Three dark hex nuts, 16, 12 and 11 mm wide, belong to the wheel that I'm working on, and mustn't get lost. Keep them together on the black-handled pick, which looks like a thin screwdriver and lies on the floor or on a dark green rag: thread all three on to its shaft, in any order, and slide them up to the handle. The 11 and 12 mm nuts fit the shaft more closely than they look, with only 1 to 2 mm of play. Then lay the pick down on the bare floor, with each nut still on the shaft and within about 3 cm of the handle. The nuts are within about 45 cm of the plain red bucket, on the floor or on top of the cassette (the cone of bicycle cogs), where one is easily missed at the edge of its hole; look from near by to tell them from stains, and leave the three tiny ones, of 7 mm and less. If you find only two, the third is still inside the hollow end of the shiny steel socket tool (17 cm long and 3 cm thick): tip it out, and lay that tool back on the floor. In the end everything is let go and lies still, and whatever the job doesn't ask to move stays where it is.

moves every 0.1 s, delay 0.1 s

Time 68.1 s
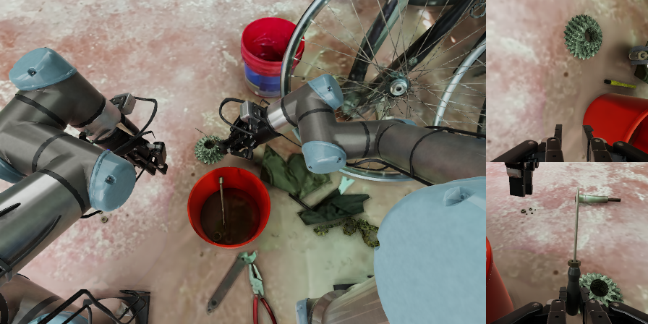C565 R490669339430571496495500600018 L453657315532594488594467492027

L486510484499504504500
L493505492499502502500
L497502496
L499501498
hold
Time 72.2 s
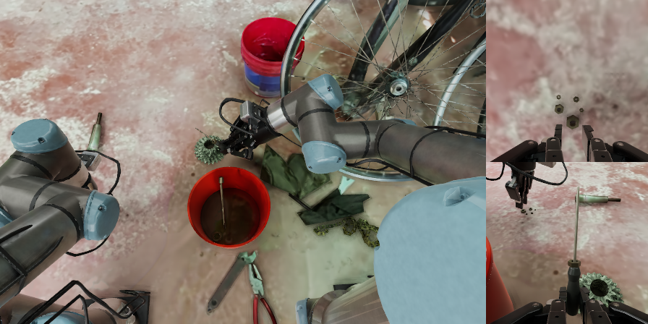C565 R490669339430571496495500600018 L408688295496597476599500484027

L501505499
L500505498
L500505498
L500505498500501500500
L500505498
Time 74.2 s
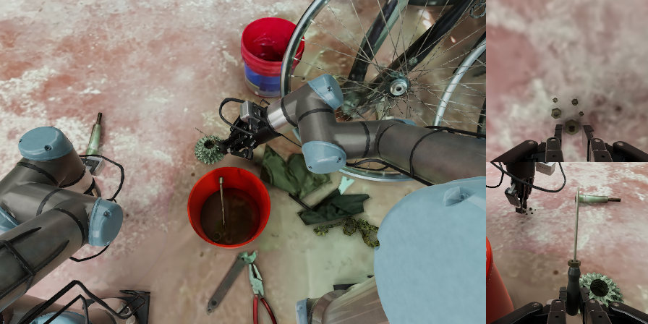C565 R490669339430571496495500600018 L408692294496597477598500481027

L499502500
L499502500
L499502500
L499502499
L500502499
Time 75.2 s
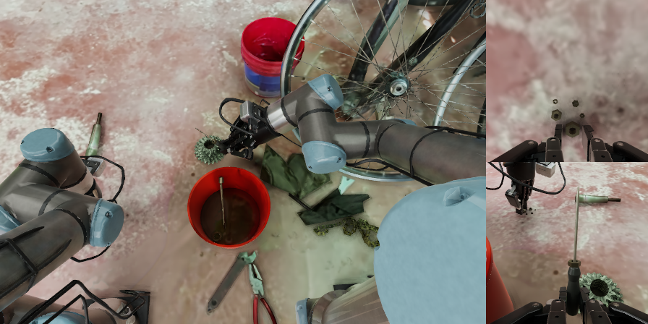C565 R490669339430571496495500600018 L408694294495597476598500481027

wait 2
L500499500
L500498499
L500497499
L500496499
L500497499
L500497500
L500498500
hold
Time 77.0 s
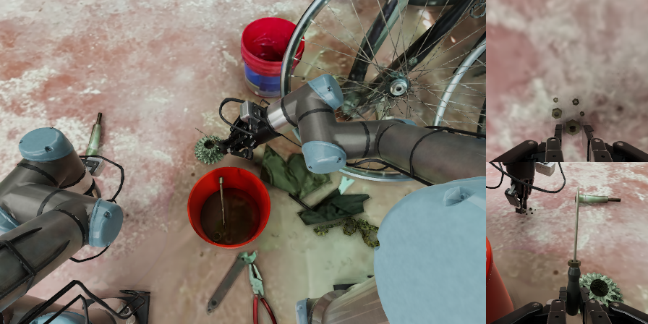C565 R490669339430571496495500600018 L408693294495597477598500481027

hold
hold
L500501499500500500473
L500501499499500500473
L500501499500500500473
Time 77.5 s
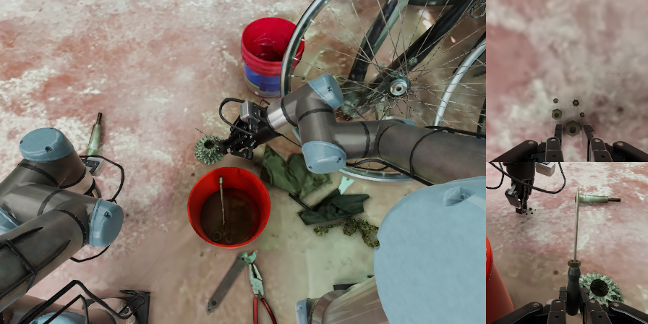C565 R490669339430571496495500600018 L408693294495597477598500481027

hold
L500500500500500500484
L500500500500500500484
L500500500500500500484
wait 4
L501487503
L501475506
L509460511500498495490
L516449515500496490490
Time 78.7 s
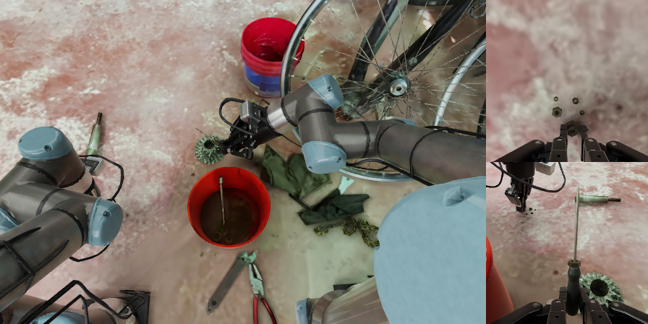C565 R490669339430571496495500600018 L408691294495597476598500481016

L523443517499494486490
L527439518499493483490
L529437519498493481490
L529436519498492480490
L522451515499494484490
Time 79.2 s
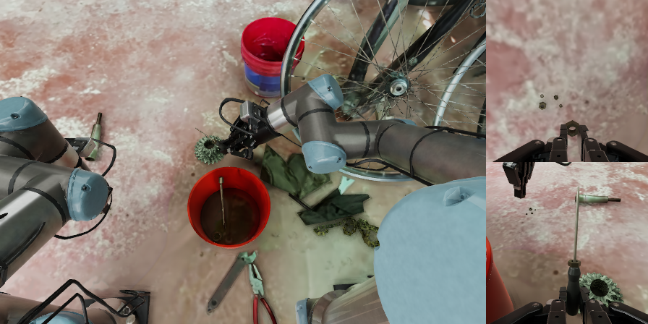C565 R490669339430571496495500600018 L415675299511596475598486487016

L515466510499496489490
L509480506500498494490
L504489503500499497490
L502494502
L501496502
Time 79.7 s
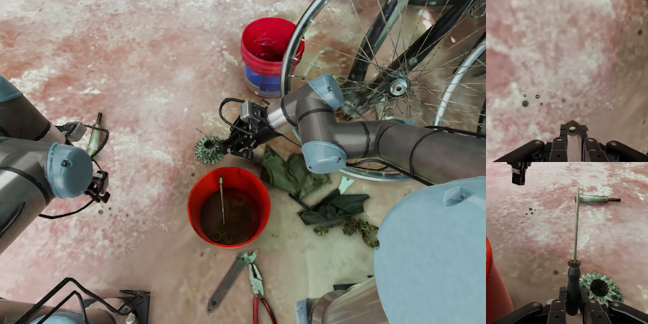C565 R490669339430571496495500600018 L419665302522594475596475491016

L500498501
hold
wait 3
L514494513501499498490
L551476543501495491490
L601452578501491482490
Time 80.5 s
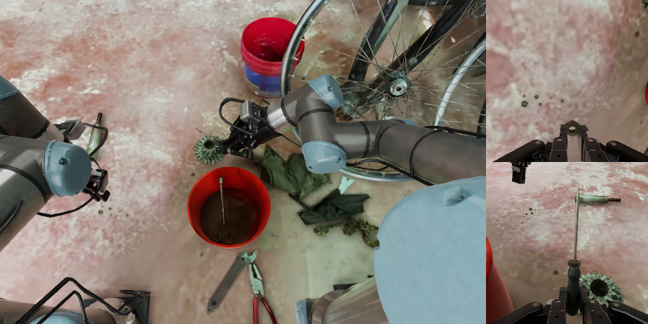C565 R490669339430571496495500600018 L420664303523594475596474491016

L594455572501492483490
L628439586498491477490
L599453562498494483490
L616445564496494480490
L587459544496496485490
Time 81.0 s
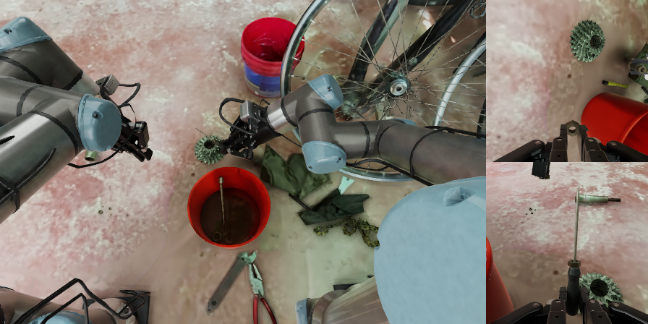C565 R490669339430571496495500600018 L447651323540589478591458498016

L580462537496497486490
L554474524497498491490
L535484515498499494490
L520491508499499497490
L510496504
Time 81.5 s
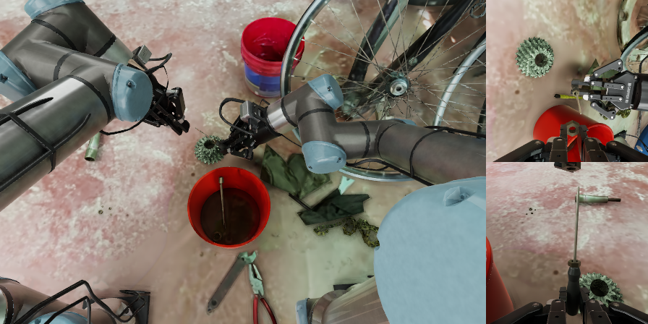C565 R490669339430571496495500600018 L470640335553581477584446503016

L505498502
L503500501
hold
hold
hold
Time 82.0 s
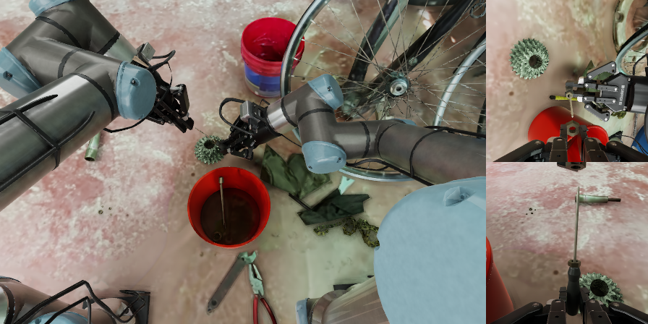C565 R490669339430571496495500600018 L473639336555581477583445504016

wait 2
L501503500
L505507501502499501490
L507510502502499502490
L506509502502499502490
L504507501
L502504501
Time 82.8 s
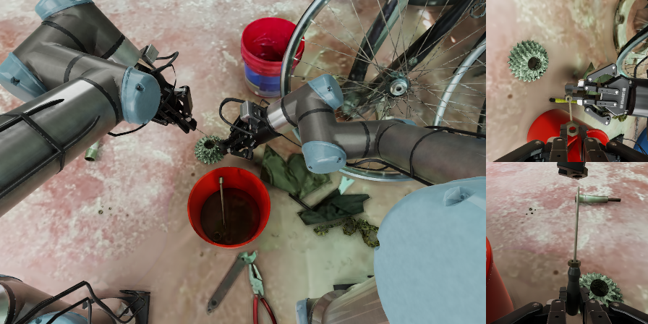C565 R490669339430571496495500600018 L474640337554581479584446504016

L501502500
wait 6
L500501500
hold
hold
L501502500
L501502500
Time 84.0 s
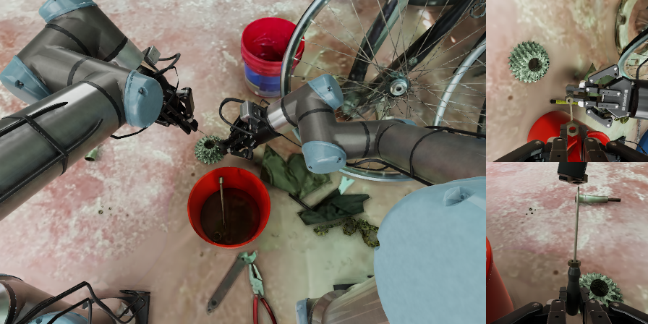C565 R490669339430571496495500600018 L475641337553582479584446504016

L501502500
L501502500
L501502500
L502502500
L502502500
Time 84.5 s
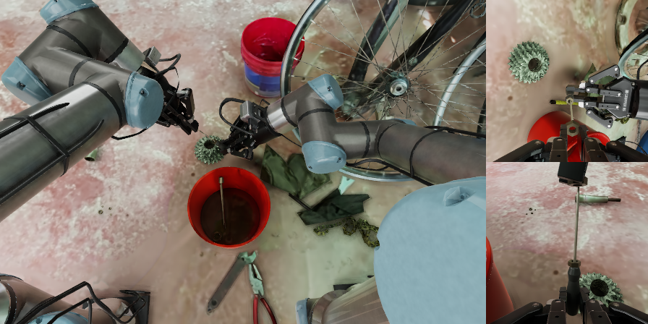C565 R490669339430571496495500600018 L475642337553582479584446504016

L502502500
L502502500
L502502500
L502503500
L502503500
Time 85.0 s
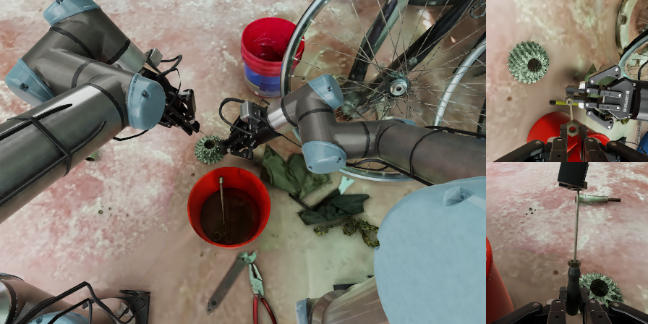C565 R490669339430571496495500600018 L476643337553582479584446504016

L502503500
L502503500
hold
hold
hold
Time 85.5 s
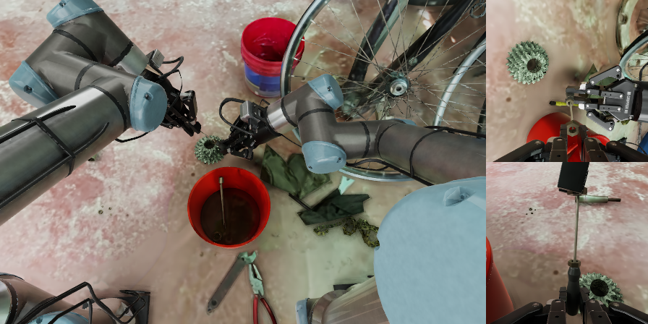C565 R490669339430571496495500600018 L476644337553582479584446504016

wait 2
L503504500
L506509500
L509514501
L511517501
L512518501
L512519501
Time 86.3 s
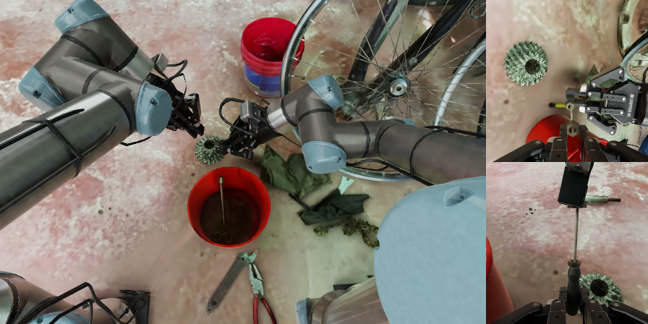C565 R490669339430571496495500600018 L478647337553582479584446504016

L513520501
L513520501
L513520501
L512519501
L509515500
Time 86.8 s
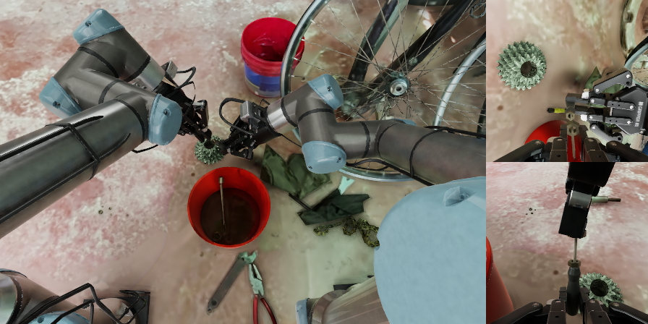C565 R490669339430571496495500600018 L482653337553582479584446504016

L506510500
L503506500500500500514
L502503500500500500509
L501501500500500500509
L500500500500500500509
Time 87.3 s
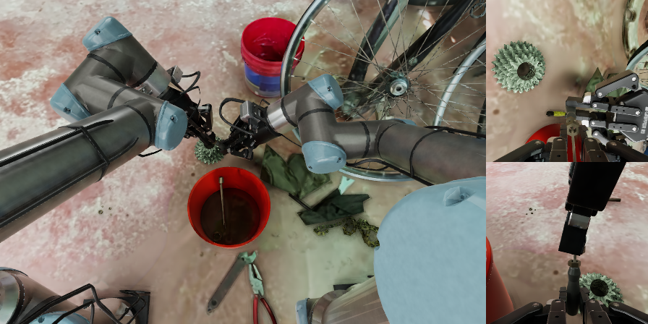C565 R490669339430571496495500600018 L484656337553582479584446504019

hold
hold
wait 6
L489482500
L478464499
L467448499
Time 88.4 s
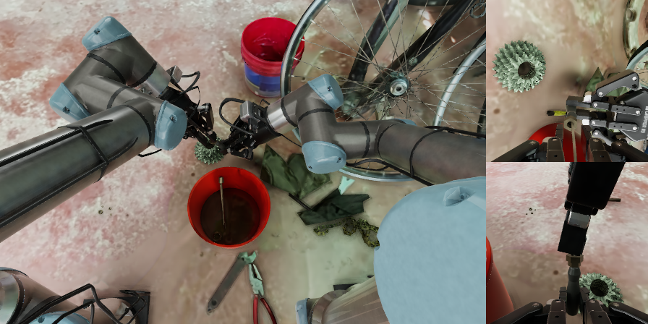C565 R490669339430571496495500600018 L483655337553582479584446504025

L460437498
L468449498
L478464498
L488479498
L494490499
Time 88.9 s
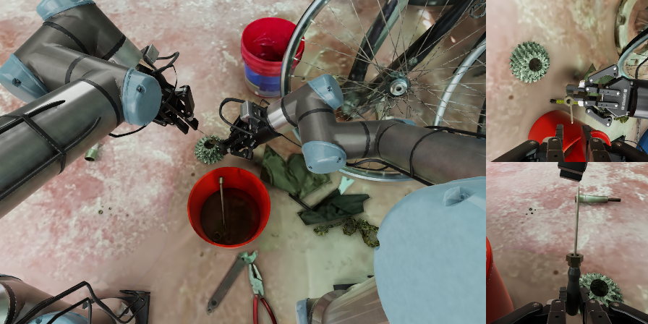C565 R490669339430571496495500600018 L474640337553582479584446504025

L498496500
hold
L502503500
L503504500
L503504500
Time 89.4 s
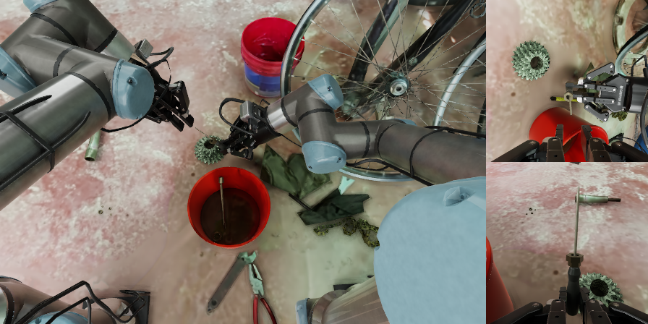C565 R490669339430571496495500600018 L472637337553582479584446504025

L502504500
L501504500
L501502500
hold
hold
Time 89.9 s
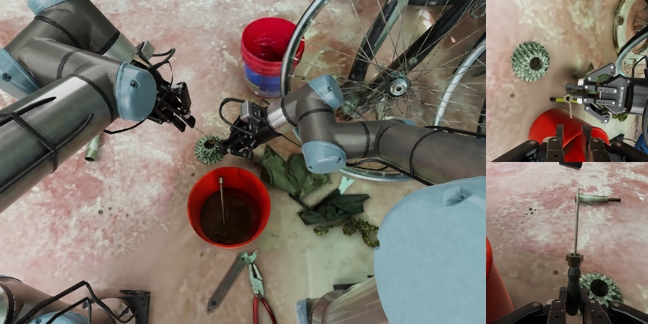C565 R490669339430571496495500600018 L473638337553582479584446504025

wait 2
L489507495502501502500
L465527484505504508500
L433552467510509516500
L405572452513513522500
L418561458511512519500
L413562454510513520500
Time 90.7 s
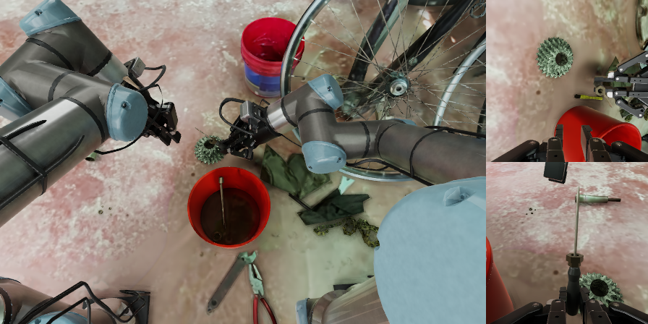C565 R490669339430571496495500600018 L460648330543588482589455495025

L428550461508511517500
L447536471505508512500
L466522481503506508500
L481512490502503504500
L491505495
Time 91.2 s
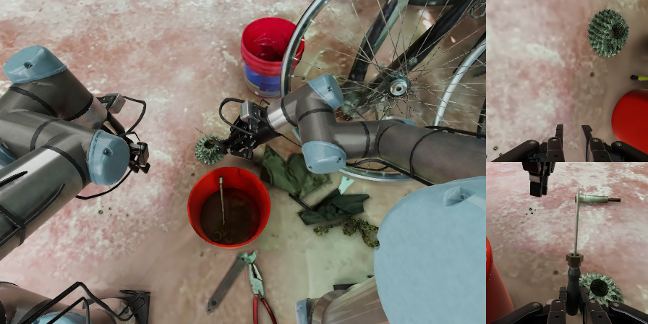C565 R490669339430571496495500600018 L441662319527595485594471483025

L495502498
L498501499
hold
hold
hold
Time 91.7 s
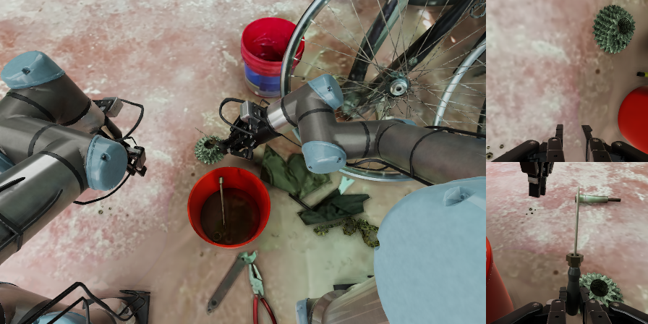C565 R490669339430571496495500600018 L439663318526596485594472482025

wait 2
L490508496501502503500
L464528485502506509500
L432552469504512516500
L403570453504517523500
L417559458503515520500
L414557452502516521500
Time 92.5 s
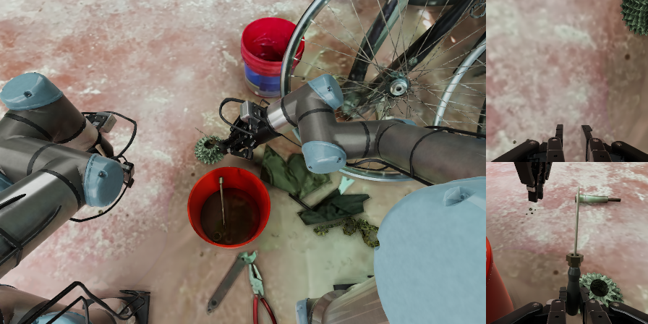C565 R490669339430571496495500600018 L425674313514598487595483474025

L430544458501513517500
L449531468500510512500
L467519479500506508500
L482510488500503504500
L491505494
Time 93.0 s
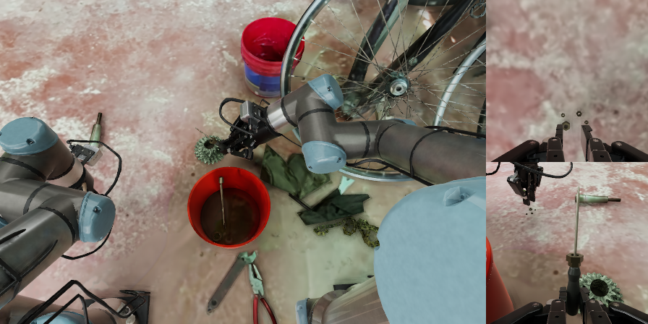C565 R490669339430571496495500600018 L406686301496599487592499462025

L496502497
L498501499
hold
hold
hold
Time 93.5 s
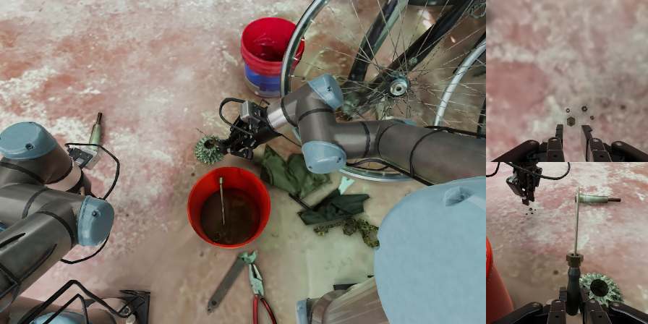C565 R490669339430571496495500600018 L404687300495599487592500461025

hold
L501505500
L500516499
L499521498
L499519498
L499513498
L500507499
L500504499
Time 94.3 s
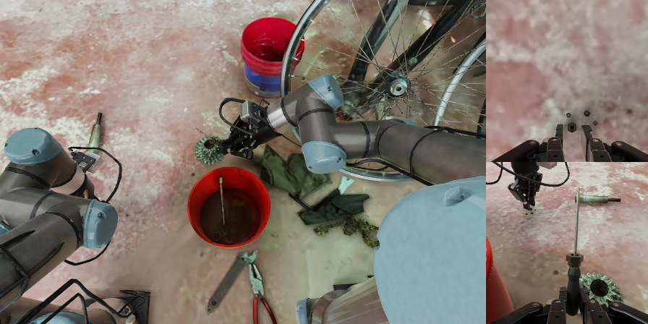C565 R490669339430571496495500600018 L404692300495599488592500461025

hold
hold
L500501500
L500502500
hold
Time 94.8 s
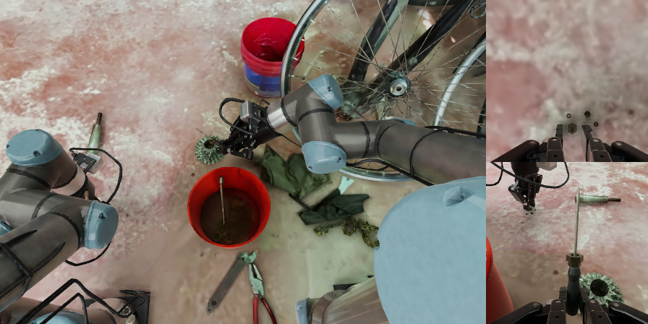C565 R490669339430571496495500600018 L404692300495599487592500461025

hold
L500501500
L500501500
hold
L500501500
L500501500
L500501500
L500502500
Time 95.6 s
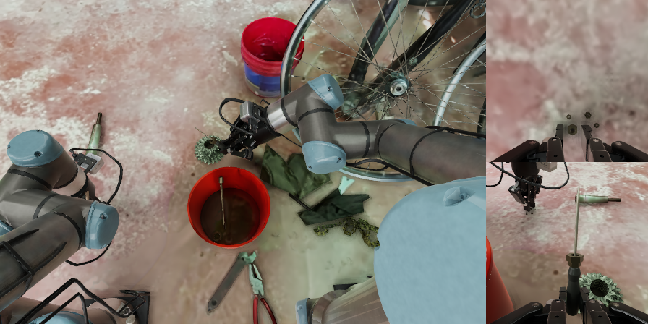C565 R490669339430571496495500600018 L404693300495599487592500461025

hold
hold
L500501500
L500501500
L500501500
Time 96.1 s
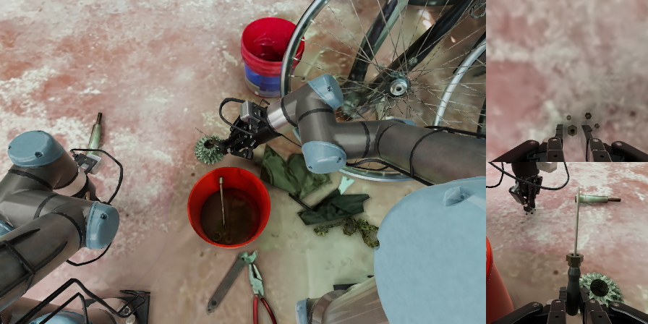C565 R490669339430571496495500600018 L404694300495599488592500461025

L500500500
hold
L500499500
L500498499
L500497499
L500496499
L500496500
L500497501
L500498501
hold
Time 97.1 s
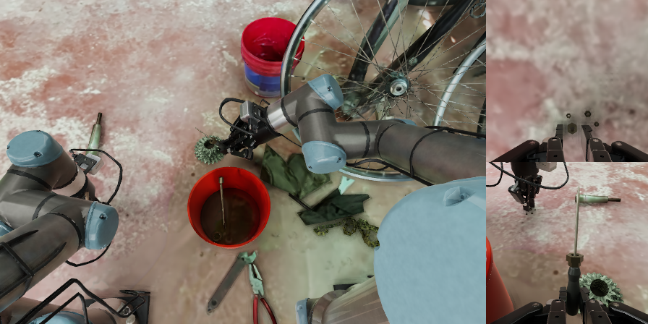C565 R490669339430571496495500600018 L404693300495599487592500461025

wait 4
L500502501
L500503501
L500503501
L500502500
hold
hold
hold
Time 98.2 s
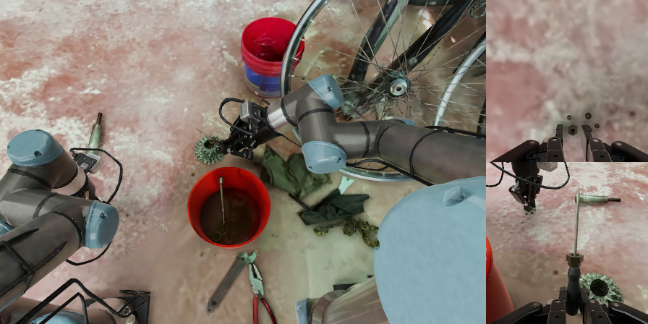C565 R490669339430571496495500600018 L404693300495599488592500461025

L500501499499500500475
L500501499499500500475
L500500500500500500475
hold
L501499501500500500490
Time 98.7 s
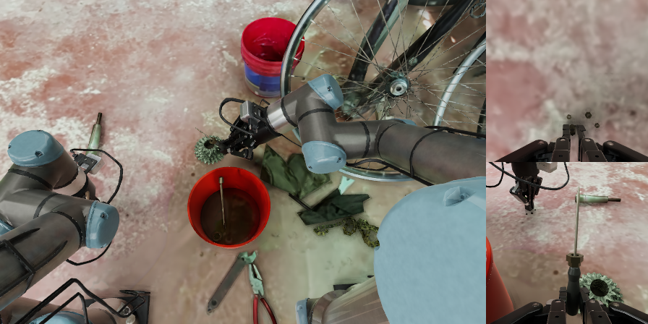C565 R490669339430571496495500600018 L404694300495599487592500461010

L501499501500500500490
L501499501500500500490
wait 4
L500488501
L501475503
L506465505500498497490
L512458508500495494490
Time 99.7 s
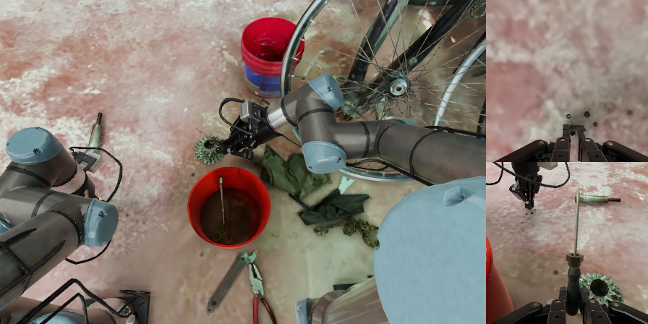C565 R490669339430571496495500600018 L404692300495599487592500461010

L517455509499493491490
L520454510498491489490
L516465508498493491490
L511476505499495493490
L506486503499497496490
